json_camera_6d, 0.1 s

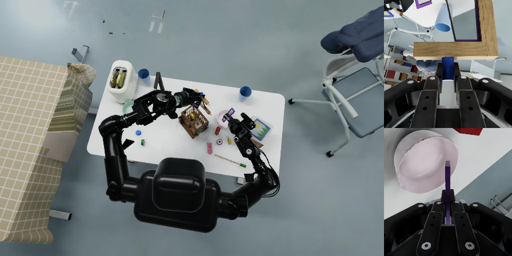R 218 -71 1404, -13 -45 88, -72 -57 -40, 7. L 49 -167 1203, 72 -24 65, -59 -70 40, 17. Camera 1444, -1 -28 -96
{"right": {"position": [0.218, -0.071, 1.404], "rotation": [-0.686, 0.683, 0.252, -0.716, -0.574, -0.397], "gripper": 0.007}, "left": {"position": [0.049, -0.167, 1.203], "rotation": [-0.359, 0.673, 0.647, -0.588, -0.701, 0.403], "gripper": 0.017}}

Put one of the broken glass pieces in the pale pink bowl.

{"right": {"position": [0.218, -0.071, 1.411], "rotation": [-0.687, 0.681, 0.254, -0.715, -0.573, -0.401], "gripper": 0.000}, "left": {"position": [0.049, -0.167, 1.203], "rotation": [-0.359, 0.673, 0.647, -0.589, -0.701, 0.403], "gripper": 0.003}}
